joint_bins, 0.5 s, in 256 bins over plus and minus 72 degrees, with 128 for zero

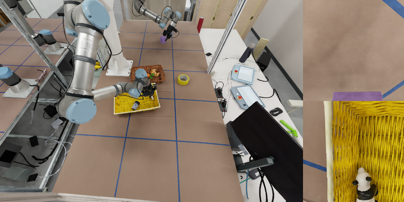R joints 36 -102 113 -44 110 144, 365 -413 94, 18 25 -95, -94 -24 -24, 60. L joints -62 -110 -77 -80 -161 -48, 491 484 84, -48 -33 -81, 58 -82 -1, 57. Camera 419 -1138 999, -4 57 -82, 100 6 0

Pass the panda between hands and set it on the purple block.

125 131 121 133 125 130 173 130 126 136 114 128 121 51
